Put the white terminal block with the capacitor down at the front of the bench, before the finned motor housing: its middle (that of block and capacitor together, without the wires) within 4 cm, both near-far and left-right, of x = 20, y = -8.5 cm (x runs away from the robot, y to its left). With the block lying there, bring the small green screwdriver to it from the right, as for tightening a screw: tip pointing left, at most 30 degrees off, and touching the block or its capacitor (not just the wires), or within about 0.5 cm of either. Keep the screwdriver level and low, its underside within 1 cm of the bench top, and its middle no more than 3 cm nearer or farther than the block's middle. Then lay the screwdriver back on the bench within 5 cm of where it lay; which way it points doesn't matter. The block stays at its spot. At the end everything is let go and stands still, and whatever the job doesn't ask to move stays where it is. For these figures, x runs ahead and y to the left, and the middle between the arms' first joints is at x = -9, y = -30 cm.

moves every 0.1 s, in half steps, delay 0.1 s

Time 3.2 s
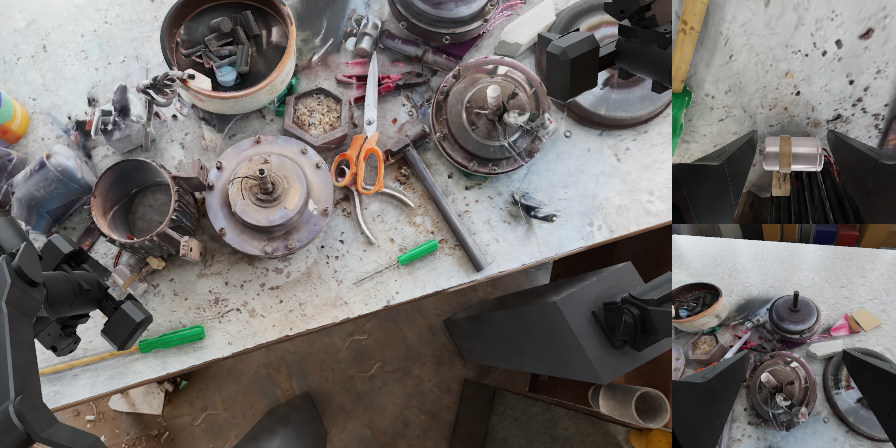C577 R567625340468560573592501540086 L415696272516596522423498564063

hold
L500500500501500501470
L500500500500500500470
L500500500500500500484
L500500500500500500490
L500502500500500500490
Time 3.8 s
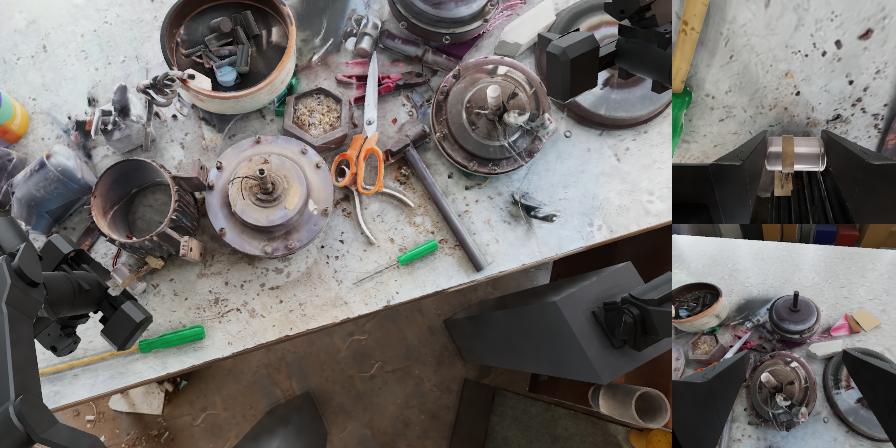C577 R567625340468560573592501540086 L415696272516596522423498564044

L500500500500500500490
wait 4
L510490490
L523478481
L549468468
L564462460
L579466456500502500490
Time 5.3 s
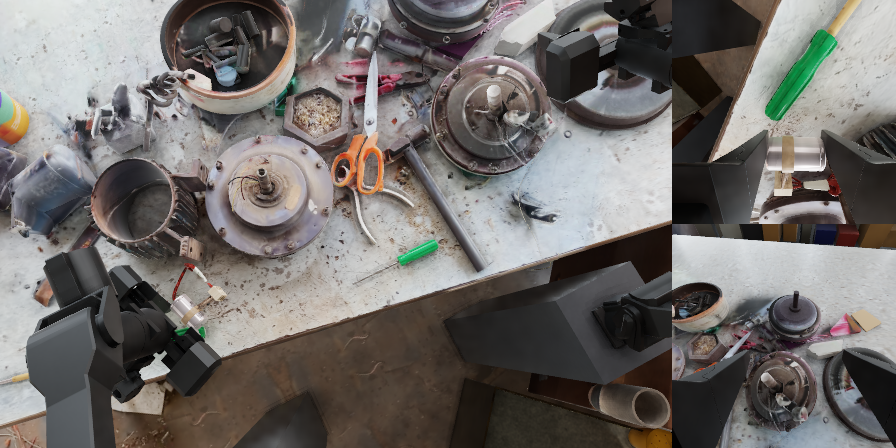C577 R567625340468560573592501540086 L445685259516596521425498566044

L556544505
L527552502
L506542500
L501528499
L499510501
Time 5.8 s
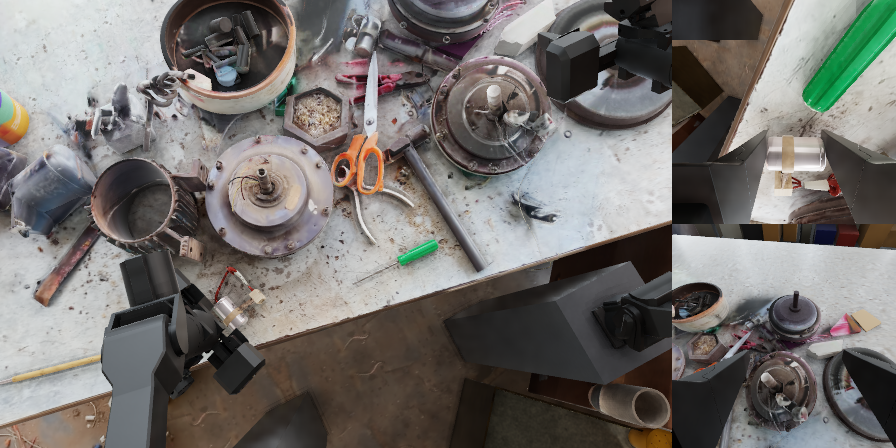C577 R567625340468560573592501540086 L456694260516596522427497568044

hold
hold
hold
R493510487497490491460 L501500501500502500521
R484522474494482481460 L501500501500500500521
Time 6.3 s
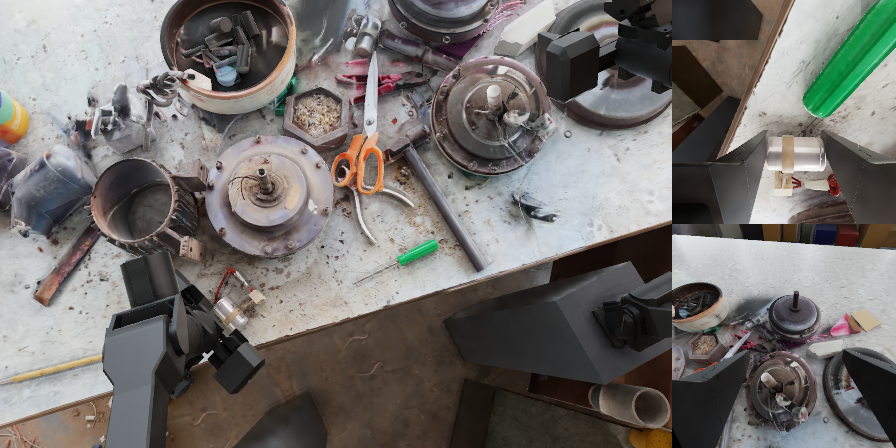C577 R566625339467561572591499542072 L455695260516596522426497568049

R473540454488464470468 L497480497500500500515
R465552439484452463490 L496460493
R460560431484440460509 L486434491507522504500
R454566422483434464500 L482422487512542510500
R452572419483430470500 L478434488522566520500
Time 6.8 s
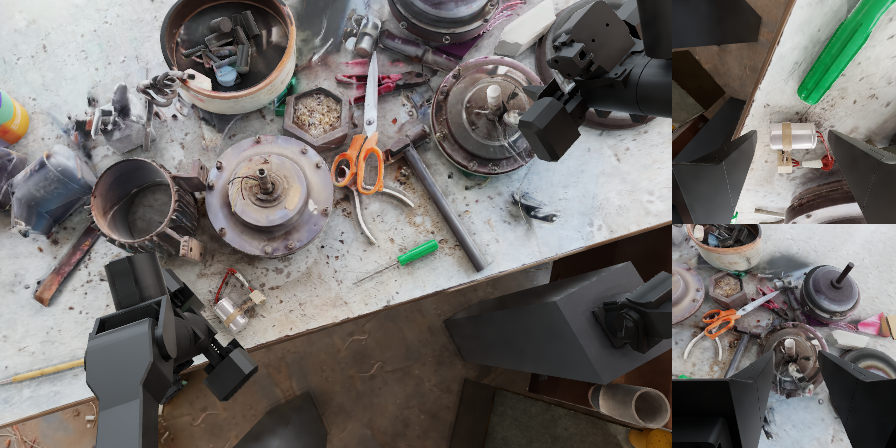C577 R557637326462577551566484573040 L454686258516596522433494574065

R452578416482426473500 L478454488526582525500
R452586416484426480500 L476468489526588531500
R452590414483426485500 L476472489526588533500
R453596415486430491500 L478474491524586535500
R453596418487436498500 L478474491523586536500
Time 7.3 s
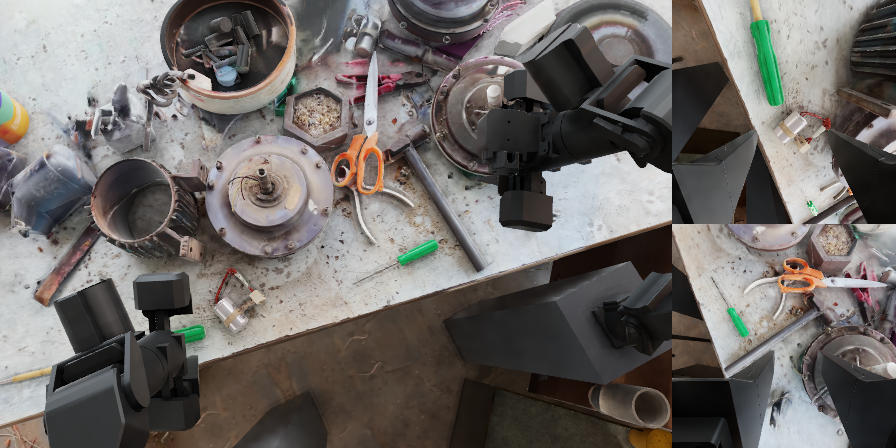C577 R544658303457589512506490599040 L453674256513594533500467594065

R456596424489444502500 L479474489521586540500
R458592429490450504500 L479474489521584543500
R468576445493462504500 L478474491520582547500
R477558458493474504500 L479474492518582549500
R488528481497488503500 L479474492515580551500
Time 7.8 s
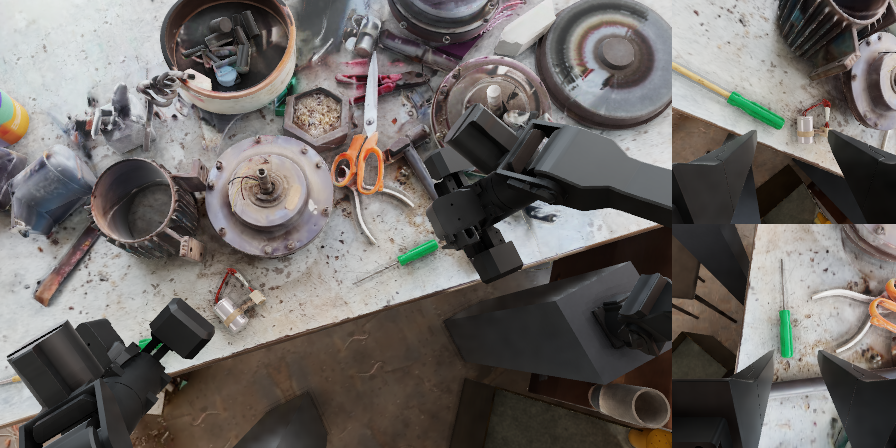C577 R534681284455588483462498593040 L451667250506590544579469553065

R496508493 L479476489515576551500
L482480492511562544500
L486484494507548534500
L493490498504524519500
L497496500503506506500
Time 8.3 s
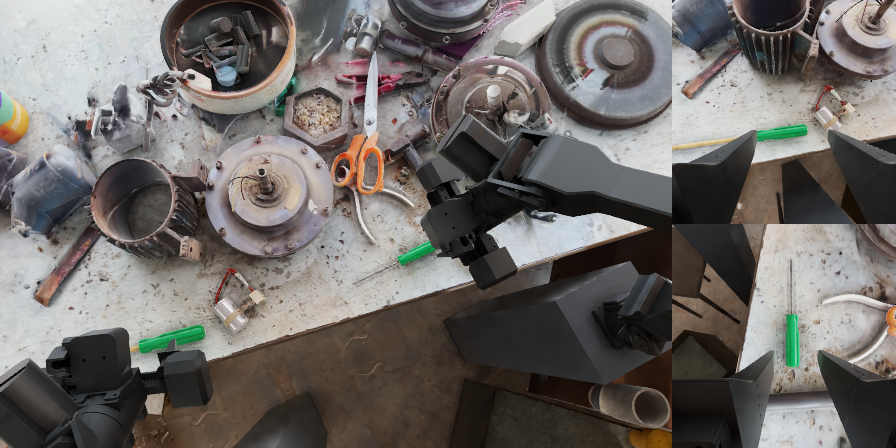C577 R534682283455588482461499592040 L447664246499587550600496508065

hold
hold
hold
hold
R492516497
R482532492500498500500
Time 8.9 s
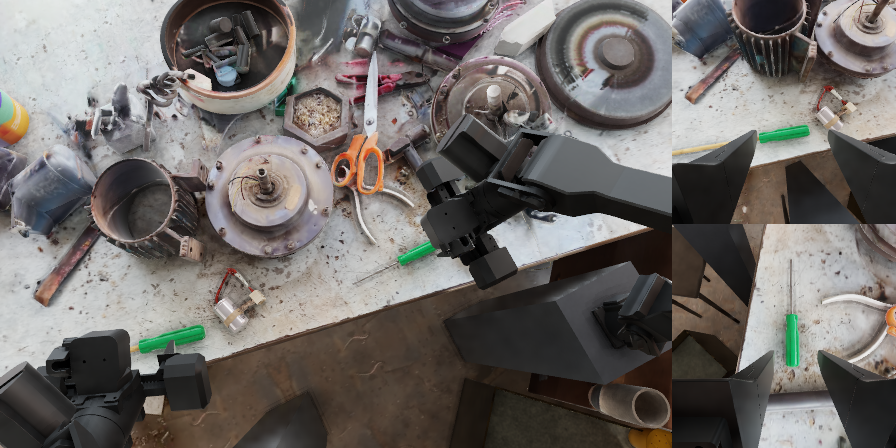C577 R533682283455588482461499592040 L447664246499586551600497507065

R478546488
R476550487
R483538491
R490524493
R496512498
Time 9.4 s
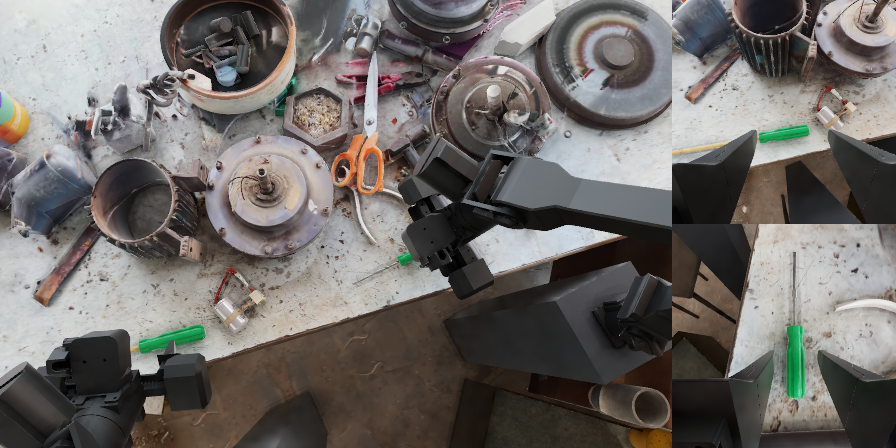C577 R529692280456588482460499592040 L447664246499586551600497507065

R499504499
hold
hold
hold
R500502500500500500460
R500502500500500500460
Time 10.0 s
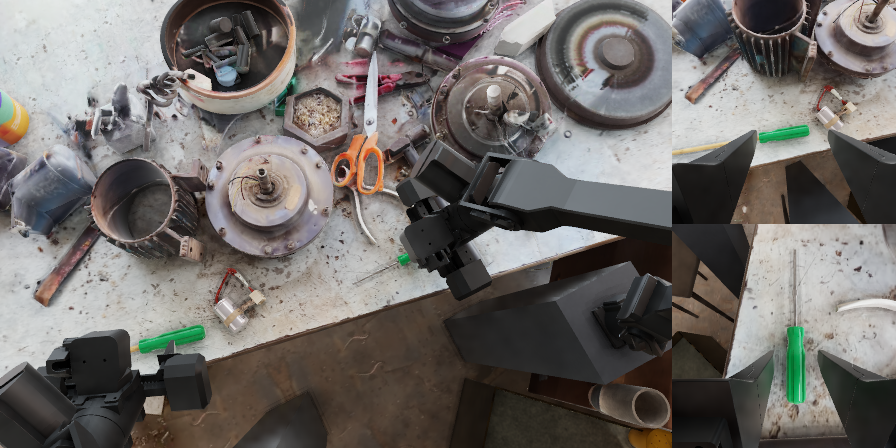C577 R528693280456588482460499592032 L447664246499586551600497507065

R503500500500500500475
R501500499500500500488
R500502500500500500488
R500500500500500500488
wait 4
R493484496
R486466491
R474462461500504500490
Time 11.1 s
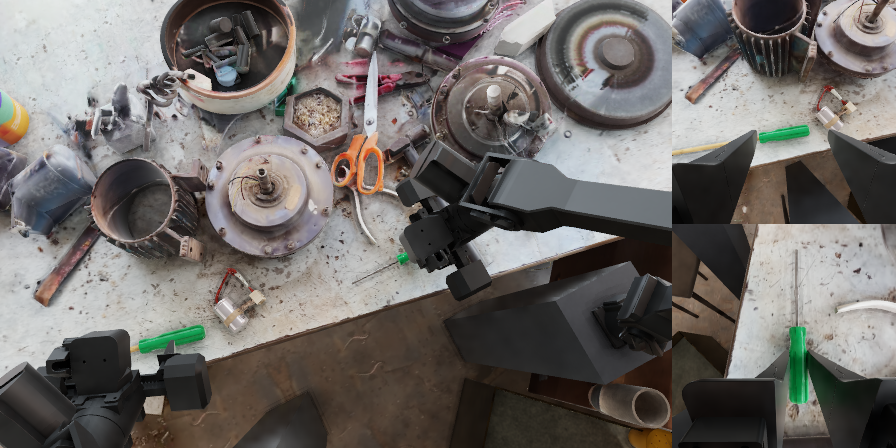C577 R528691280456588482460499592013 L447664246499586551600497507065

R464464435500506500490
R437484444500510500490
R412502470499512501490
R403518511499510501490
R407524538501506501490
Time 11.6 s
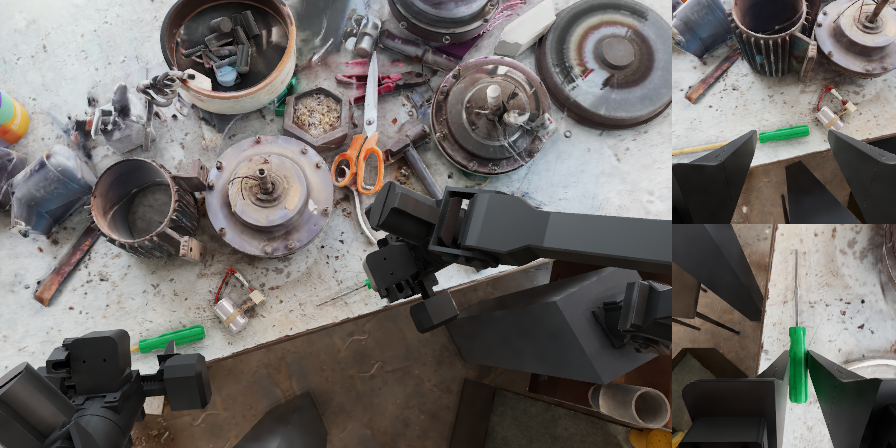C577 R513688270455588485467500594013 L447664246499586551600497507065

R418520530
R429512506501502501490
R452504493
R472500493
R482500495
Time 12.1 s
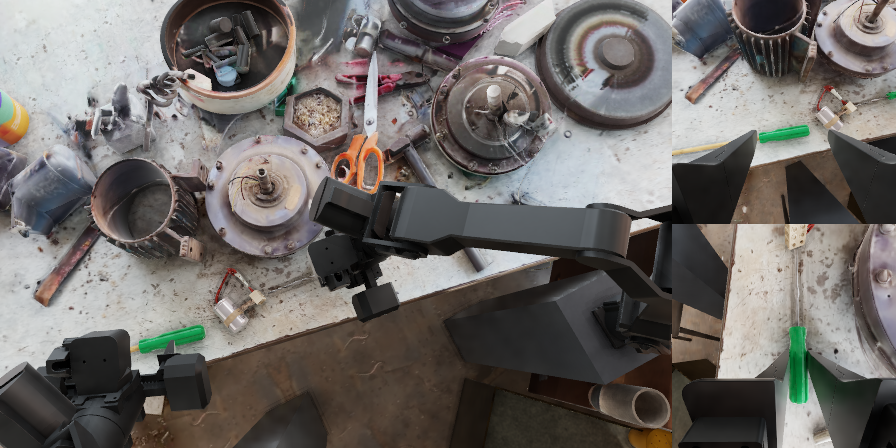C577 R496692274455588487469499595013 L447664246499586551600497507065

R485500495
R492498497
hold
hold
hold
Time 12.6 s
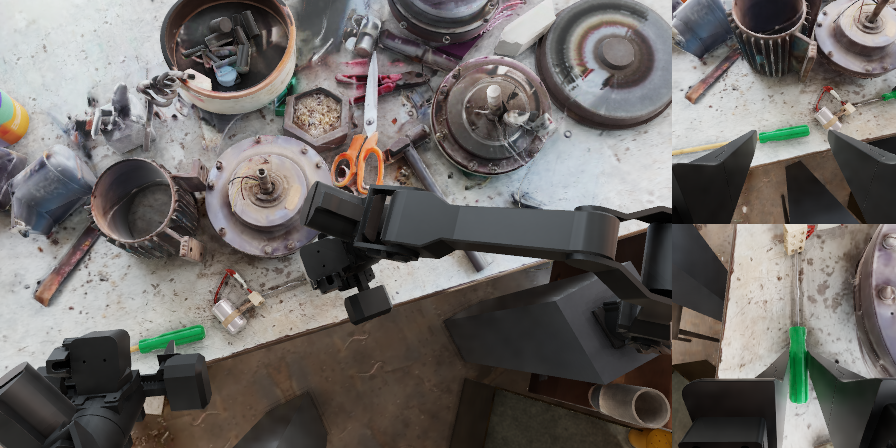C577 R494692273455588487469499595013 L447664246499586551600497507065

R518494508
R539486515
R572482518
R593480517
R608488516
R613494518
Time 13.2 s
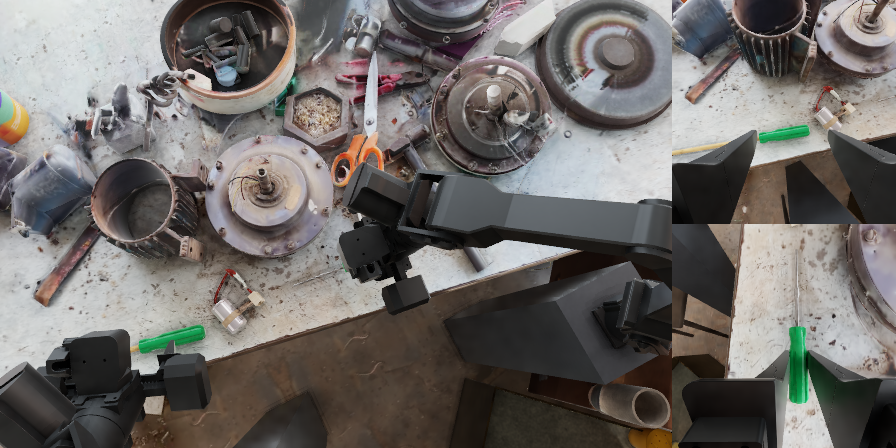C577 R512688277455588487470499595013 L447664246499586551600497507065

R596514511
R576526511
R542530504
R518524502
R506512500
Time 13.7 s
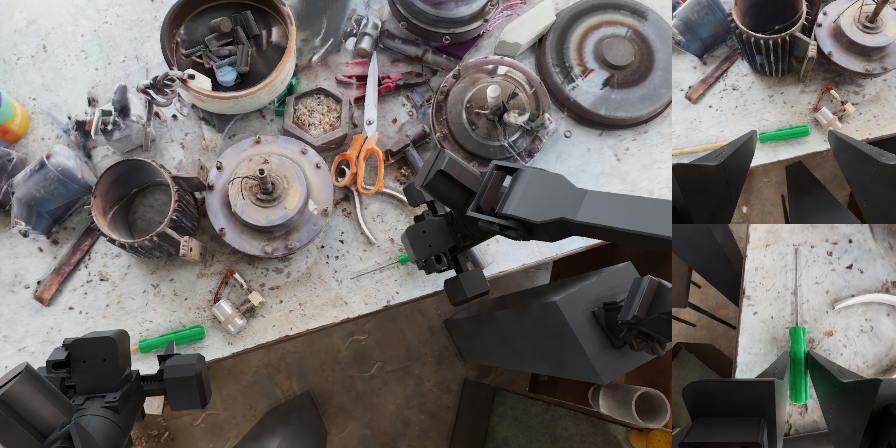C577 R528692279454588487469499595013 L447664246499586551600497507065

R501504501
hold
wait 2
R500500500500500500522
R500500500500500500522
R499500499500500500519
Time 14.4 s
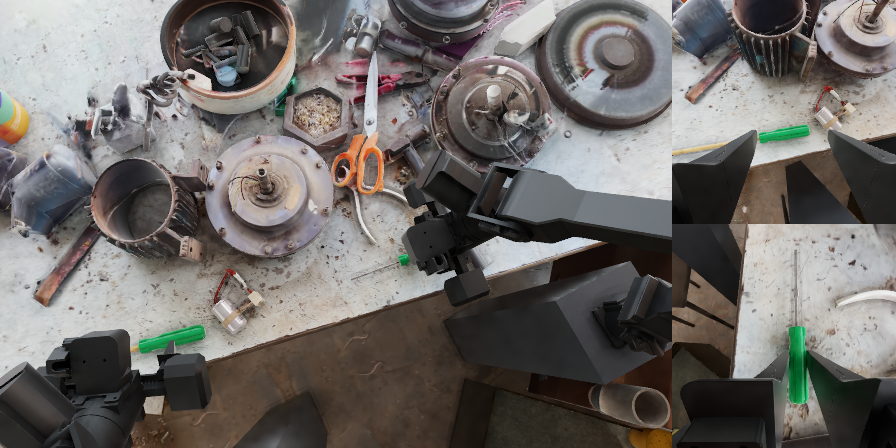C577 R529693280454588487470499595025 L447664246499586551600497507065

hold
hold
hold
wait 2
R508484503
R513468505
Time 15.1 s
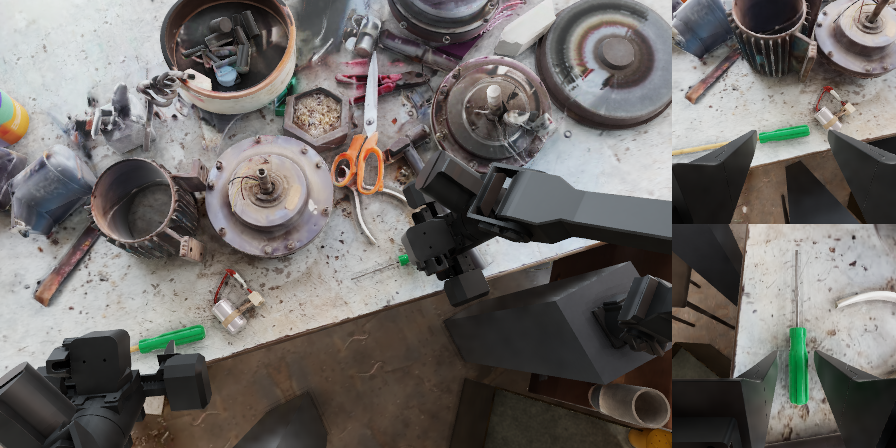C577 R529692279454588487469499595033 L447664246499586551600497507065

R520444509
R527430511
R524434511
R521446508
R511470503
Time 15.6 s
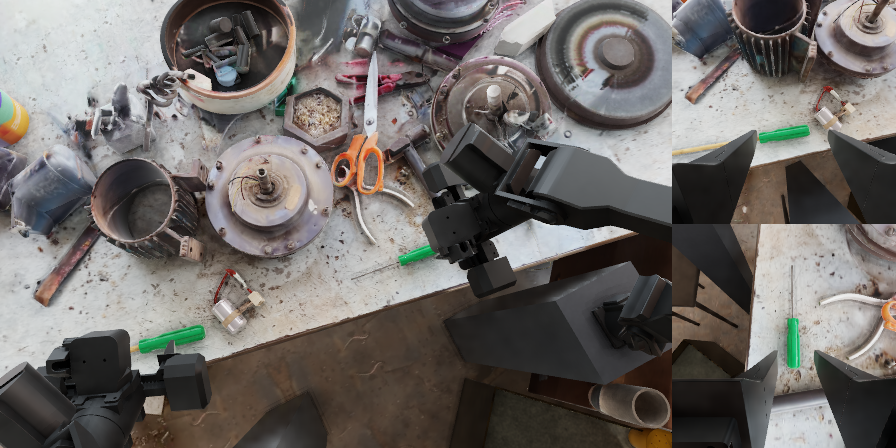C577 R534679282454588487470499595033 L447664246499586551600497507065

R503490500
hold
hold
hold
hold
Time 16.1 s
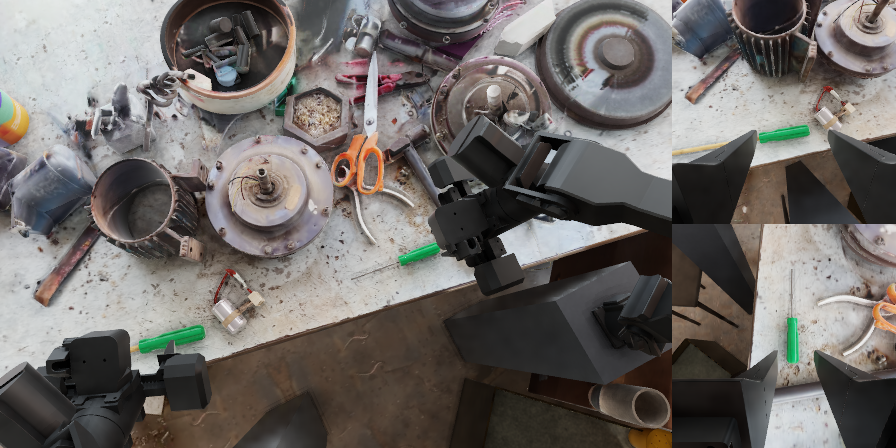C577 R535676282454588487469498595033 L447664246499586551600497507065

hold
hold
hold
hold
hold
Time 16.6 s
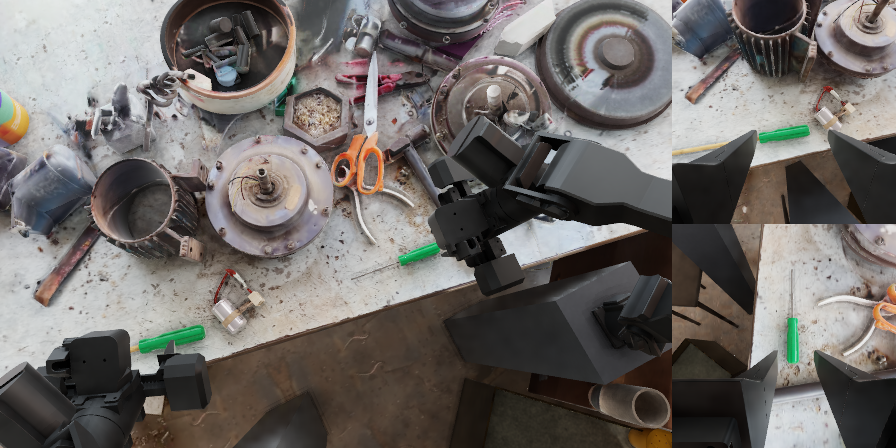C577 R535676282454588487469498595033 L447664246499586551600497507065

hold
hold
hold
hold
hold
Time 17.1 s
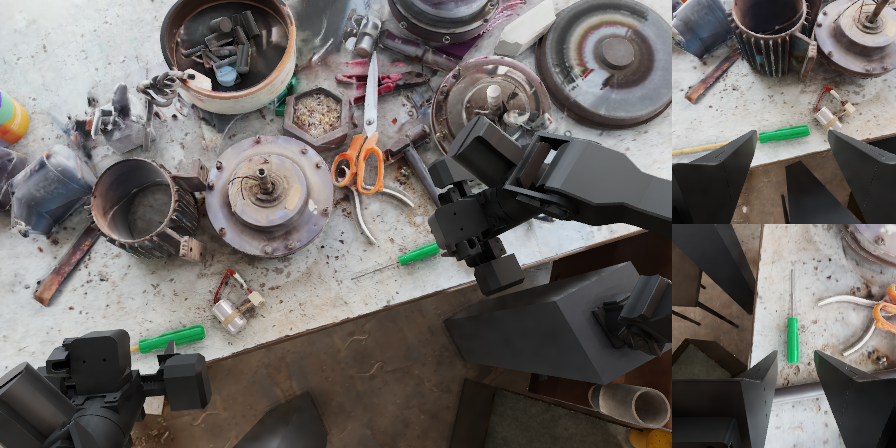C577 R535676282454588487469498595033 L447664246499586551600497507065

done
